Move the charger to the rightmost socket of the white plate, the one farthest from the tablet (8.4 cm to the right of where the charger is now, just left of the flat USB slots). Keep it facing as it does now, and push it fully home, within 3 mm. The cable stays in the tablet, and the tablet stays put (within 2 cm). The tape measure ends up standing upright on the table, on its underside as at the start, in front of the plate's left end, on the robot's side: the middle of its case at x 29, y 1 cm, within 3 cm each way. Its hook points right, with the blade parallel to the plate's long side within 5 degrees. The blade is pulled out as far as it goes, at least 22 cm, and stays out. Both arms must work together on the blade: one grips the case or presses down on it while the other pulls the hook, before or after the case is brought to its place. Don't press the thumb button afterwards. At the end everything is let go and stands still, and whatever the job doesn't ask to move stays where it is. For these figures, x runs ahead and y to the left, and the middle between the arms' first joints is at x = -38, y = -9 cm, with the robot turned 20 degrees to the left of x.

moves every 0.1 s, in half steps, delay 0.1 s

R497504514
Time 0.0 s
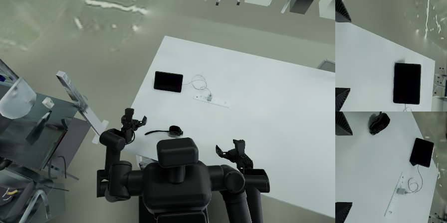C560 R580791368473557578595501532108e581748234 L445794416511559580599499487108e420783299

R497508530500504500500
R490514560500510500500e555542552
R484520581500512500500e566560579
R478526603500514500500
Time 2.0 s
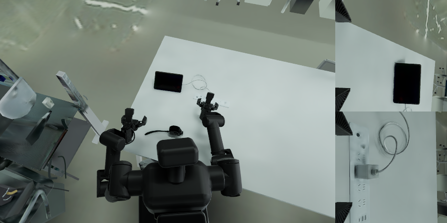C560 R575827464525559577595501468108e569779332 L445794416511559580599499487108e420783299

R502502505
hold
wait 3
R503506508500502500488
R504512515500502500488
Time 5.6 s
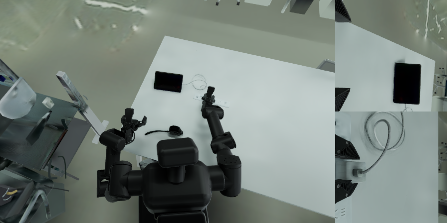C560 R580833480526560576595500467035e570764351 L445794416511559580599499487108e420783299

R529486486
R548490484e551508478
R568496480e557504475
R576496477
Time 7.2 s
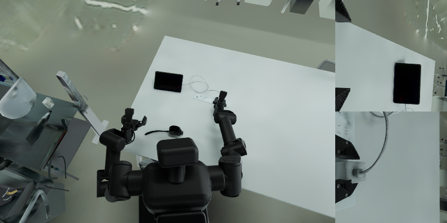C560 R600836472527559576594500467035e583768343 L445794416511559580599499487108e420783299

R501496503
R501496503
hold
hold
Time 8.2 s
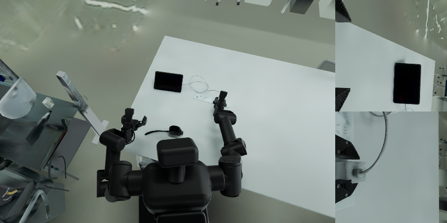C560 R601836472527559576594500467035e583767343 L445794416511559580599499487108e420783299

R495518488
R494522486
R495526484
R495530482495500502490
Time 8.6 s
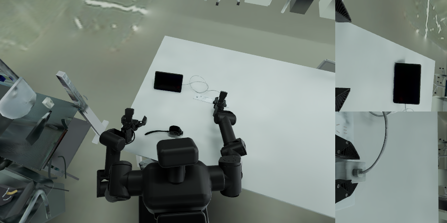C560 R601836472527558577594500467035e583768343 L445794416511559580599499487108e420783299

R495534479493498501490
R497532479493500501490
R498532481493500501490
R498534481493500501490
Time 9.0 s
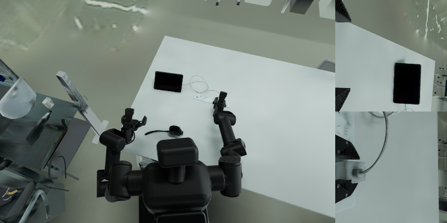C560 R600836472526558577594501467035e583768343 L445794416511559580599499487108e420783299

R498536481493500501490
R497536483493500501490
R497532483492500498490
R498530481492500498490
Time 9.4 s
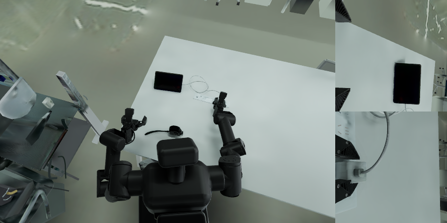C560 R600837472526558577594501467035e582768343 L445794416511559580599499487108e420783299

R498528481493500501490
R498528481493500501490
R498530481493500501490
R498530481493498501490
R498528481493498501490
R498528481493500501490
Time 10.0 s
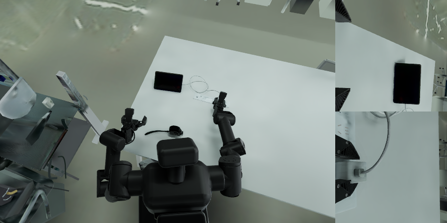C560 R600838472526558577594501467035e582768344 L445794416511559580599499487108e420783299

R498528481494500499490
R498528481494500499490
R499512493496500500490
R501496503498500499490
R502498501498500499530
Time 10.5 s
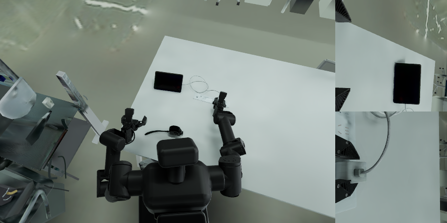C560 R600838472526559577594501467035e582767344 L445794416511559580599499487108e419783299

R500500500500500500530 Le485494499
R500500500500500500526 Le485494499
R500502500500500500511 L497504501
L501502498
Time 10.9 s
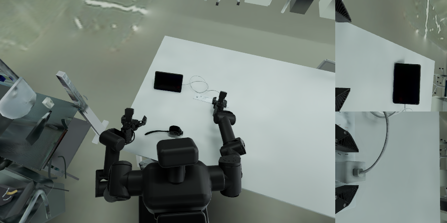C560 R600837473527559576594500467062e582767344 L445793416511558580599500487108e418783299

hold
hold
hold
hold
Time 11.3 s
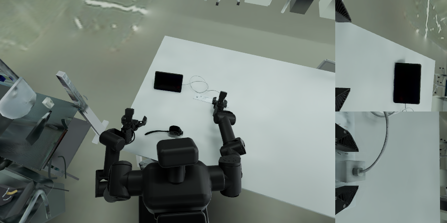C560 R600837472527559576594500467063e582767344 L445794416511559580599499487108e418783299

hold
R495494488
R493486479
R484474456498496499500
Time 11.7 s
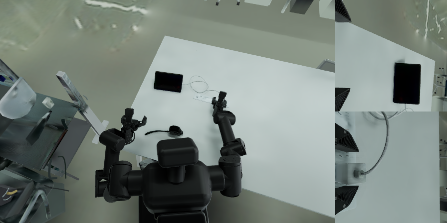C560 R599836472526559576594500467063e584768342 L445793416511559580599499487108e417782299

R476466441496490498500 Le473488500
R458460423494472495500 L510500498500502500500e466484501
R447458409488456492500 L515506496498506504500
R444464410486448488500 L538506492496514503500
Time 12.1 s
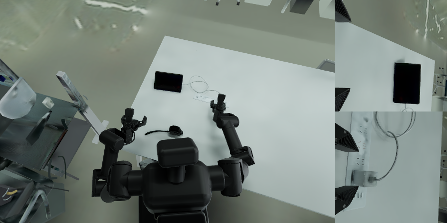C560 R591829459516562577598498481063e594771330 L446794416512559580599500486108e414781299

R441466417486446488500 L550502489495518502500
R438474422484446488500e564460469 L566504484493528505477e457472532
R441478426484446488500e555454483 L575504484492534507477e443460543
R442480433485446490500 L572510485491540509461
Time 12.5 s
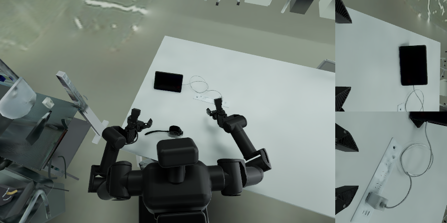C560 R578823442491570571597491521063e610763321 L458795413523563574595501469100e409778304

R445482435486446488500 L578510483491542509471
R442482438486446488493 L575510484490544511463
R439484438486446488493 L580510484488546510475e462438582
R436486439486446488491 L573512487490546511464e466430586
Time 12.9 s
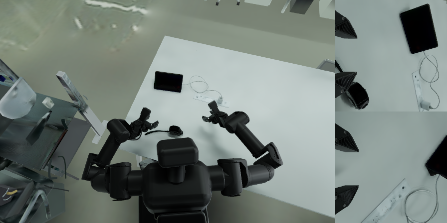C560 R565820428471579554580490559060e618752322 L474798408540570559581503441057e403770316

R434488440486446488495 L571516488490544511474
R430490439487446489493 L573518487490542511465
R426490437487446491495 L575520488490542511476e513446582
R420498436487448491493 L573526492491538509478e518448576
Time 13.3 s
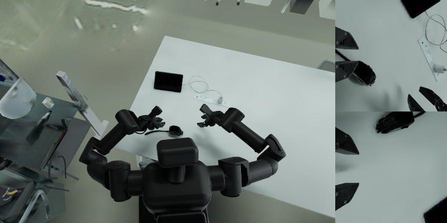C560 R551818414460586530550493586052e620745328 L490802405551577538557502418018e401759332

R416502440488452492495 L567530495492534507488
R423508448490462493500 L555534498495524506500
R439514461494472495500 L543534503497514505500
R460516478496484498500e479520516 L528526503497506501500
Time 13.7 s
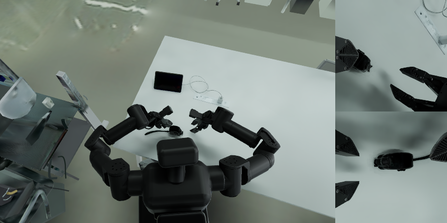C560 R536820403458590510521499598047e616745336 L503809404553582523538501408000e407753344

R476516490498494499500e484522505 L515518501
R489512495 L504510502
R497506496 L503504499
hold
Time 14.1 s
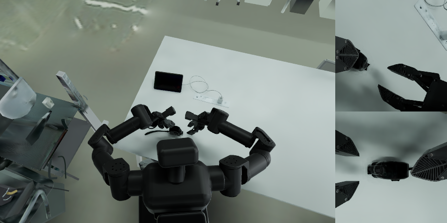C560 R531822401458591507517500599046e613747338 L506811405553582521536500407000e410753346

hold
hold
hold
hold
hold
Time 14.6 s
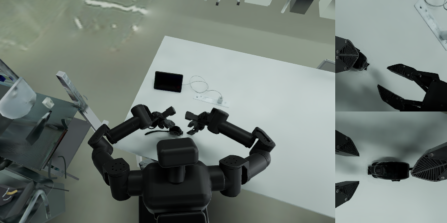C560 R531822401459591507517500599046e613747337 L506812405554582521537500407000e410753346

hold
R497510501 L506508501
R493522501 L513516500
R482546500 L523530498
R475562501 L530540499
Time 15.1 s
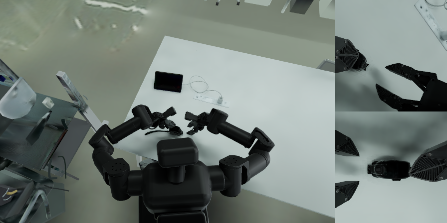C560 R530825402459591508517499599046e612749338 L508814405554582522537500407000e411754346

R475566497 L524540496
R477560497 L518534495
R479548498 L510524498
R481538497 L505516498
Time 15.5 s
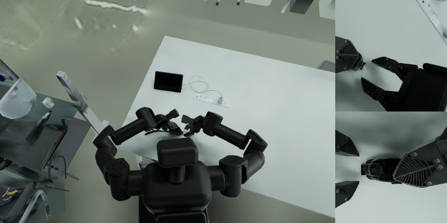C560 R526837402459591507517500599046e607754339 L512821405554582522537500407000e414757346

R487526500 L500516491
R492518498 L495522482
R496508500 L488532474
R496504498 L485542468
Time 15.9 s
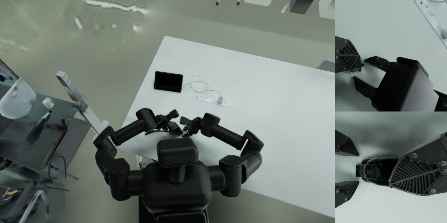C560 R524842402459591507517500599046e604757339 L512821406555580523537502407000e414757345

L485540468494500504500
L486538471490500506500
L486538471490500506500
L486538471490500506500
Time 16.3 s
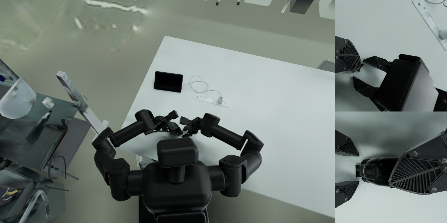C560 R524842402459591507517500599046e604757339 L512821406556579525537503407000e413758344

R498500499500498500460 L486538471490500506500
R500500500500498500460 L486538471490500506500
R500498500500500500464 L486538471490500506500
R500498500500500500478 L486538471490500506500
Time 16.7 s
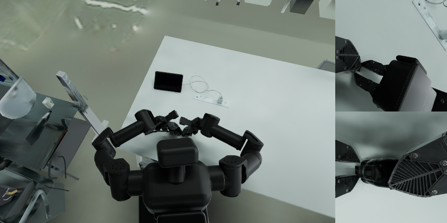C560 R523842402459591507516500599023e604757339 L512821406556579525537503407000e413758344

R500498500500500500478 L486538471490500506500
R499498502500500500478 L486538471490500506500
L486538471490500506500
L486538471490500506500
L486538471490500506500
L486538471490500506500
L486538471492500507500
L486538471492500507500
L486538471490502506500
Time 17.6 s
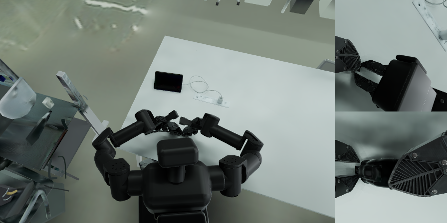C560 R523842402459591507516500599023e604757339 L512821406556579525538503407000e413758344

L486538471490502506500
L486538471490500506500
L486538471490500506500
R507500499 L485538472490500506500
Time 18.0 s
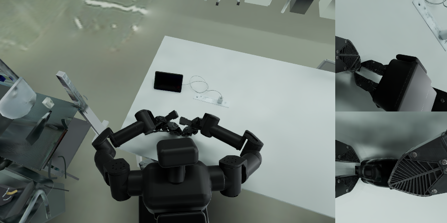C560 R523842402459591507516500599023e604757339 L512821406556579525538503407000e413758344

R514500498 L485538472490500506500
R533498496 L486538471490500506500
R547498494 L485538472490500506500
R567496491 L485538472492500507500
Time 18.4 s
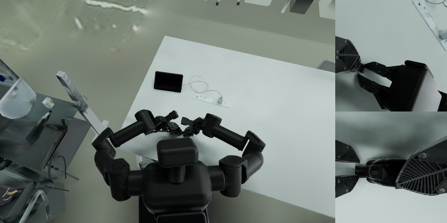C560 R527841402458591507516500599023e607755337 L512821406556579525538503407000e413758344

R583500485 L481548471489500508500
R595502484 L482542473491500509500
R597502484 L478542476491500509500
R602504484 L476542477491500509500
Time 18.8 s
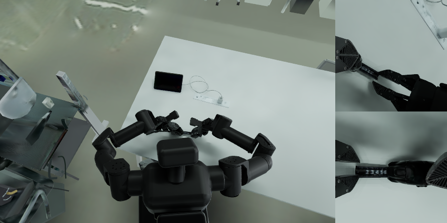C560 R541840399457590507515500599023e616749331 L514821405557578525537502407000e413758344

R606506484 L473540478491500509500
R607508482498504495490e536472455 L473540478491498509500
R609512483498504495490e530474457 L473542478491498509500
R606514479497504496490 L472542480491498509500
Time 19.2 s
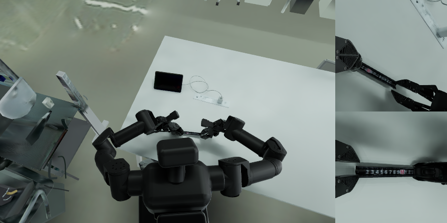C560 R558838397457590507515499599023e623742323 L514821405557578524537502407000e413758344

R609514478497504496490 L470542479491498509500
R604512480498504495490 L470542479491498509500
R597512481498504495490 L470542479491498509500
R580510482 L470542479491498509500
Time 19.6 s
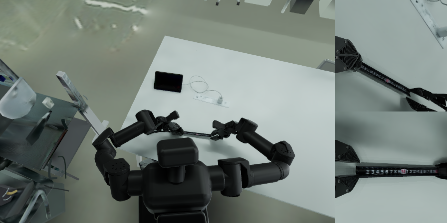C560 R574839394457590508515499599023e628737318 L514820405558578524537502407000e413758344

R573512483496502496490 L470542479490498511500
R561510485 L470542480490498511500
R554510486 L470542480491498509500
R542510487 L468542480491498509500
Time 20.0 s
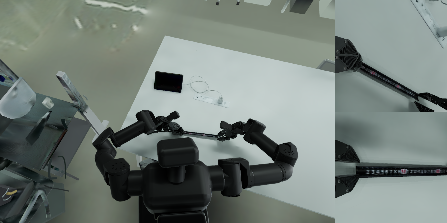C560 R586839393457590507515500599023e629733316 L515820405558578524537502407000e413758344

R535510488 L468542480490498511500
R527510491 L468542480492498512500
R527512491498504495490 L468542480492498512500
R527512491498504495490 L468542480491498509500
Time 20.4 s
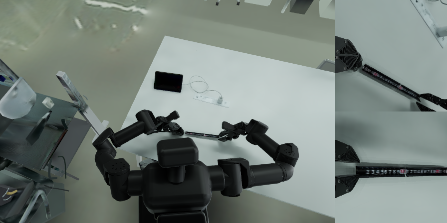C560 R588839392456590507515499599023e630733315 L514820405558578524537502407000e413758344

R527510491498504495490 L468542480491498509500
R527510491498504495490 L470542480491498509500
R526510493498502495490 L470542480492498512500
R526510493496502494490 L470542480492498512500
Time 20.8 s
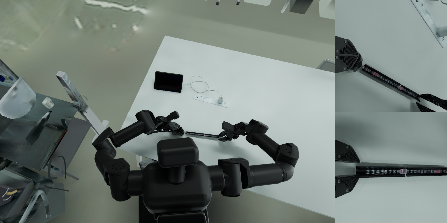C560 R588839392456589508515499599023e630733315 L514820405558578524537502407000e413758344

R526510493496504494490 L470542480490498511500
R526512493498504495490 L468542480491498509500
R513506497499502497528 L468542480491498509500
R497500501500500500528 L468542480493498510500
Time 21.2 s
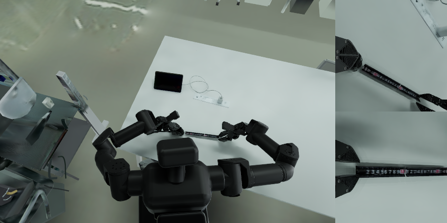C560 R588839392456590507515500599024e630732315 L515820405558578524537502407000e413758344

R496490500500500500524 L485520490496498504500
R492480498499500502510 L502498501500500500500
R486466497 L497490501
R473452500 L496480500
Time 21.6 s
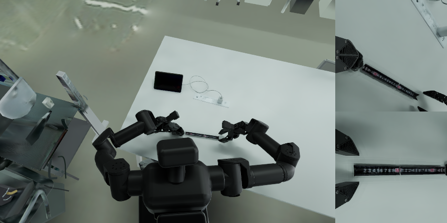C560 R587836393456589507516500599049e630731315 L514821404557578524537501407000e413758344

R441444506501498503509 L487456496
R420444512501498503509 L477438493
R399452515501500503515 L458428490503500499522
R385456516500500504511 L446426487503500499522
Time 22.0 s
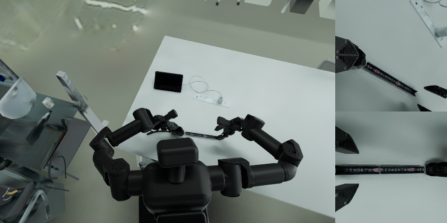C560 R575825395456589508516500599057e630729316 L510813402557579523537501407001e409756343

R376466517502498505516 L432434484502498501540
R377470519502498505511e465566539 L427440480502500501540
R375480518502498505514e453576546 L425456481502500501540
R371486517499500506509 L428468482503500499540
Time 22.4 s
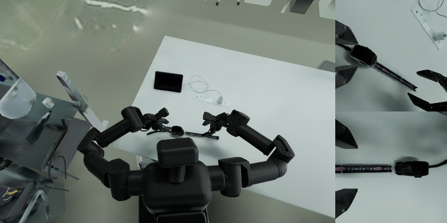C560 R552818399454588508517499599074e625738324 L496801398557579524537501407046e398749338

R379496514500498504506 L441480484501500498540
R383500516 L449490486500500500537
R406510509 L467494490500500500531
R425516507499500502500 L479498494500500500519
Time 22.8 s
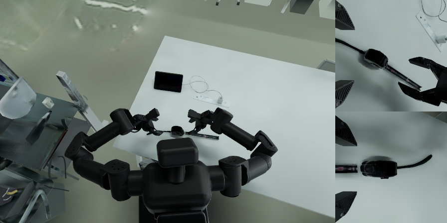C560 R528817402451587508516499599081e614750334 L484797395557578524537501407094e388743330

R457522506 L493498496500502500509
R473522500
R491516500
R497508496
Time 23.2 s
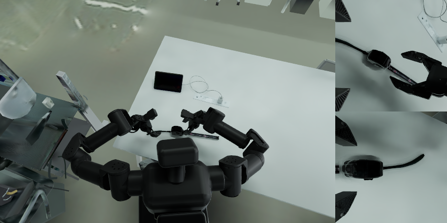C560 R520819404451587509516499599081e607754338 L482797395557579524537501407109e387742329

R501506498
R501506498
R502506496
R502506496
R502506496
R502506496
R501504498
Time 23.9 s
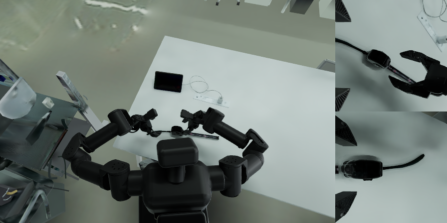C560 R519820404451587508516500599081e607754338 L483797395557579524537502407109e387742329

hold
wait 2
R496508500
R492516503
R481532502499498502500
